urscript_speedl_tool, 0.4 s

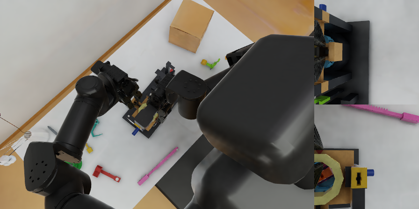R -10 892 128, -15 96 -22, -79 2 61, 23. L -88 893 189, 17 98 -13, 61 0 79, 17. Camera 1049, 0 98 20, 100 0 0

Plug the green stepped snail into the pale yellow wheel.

speedl(in_tool([-0.032, -0.015, -0.095, -0.01, 0.00, 0.00]), a=5) # right
rq_move(188) # right
speedl(in_tool([0.003, 0.000, -0.059, 0.00, 0.00, 0.00]), a=5) # left
rq_move(185) # left
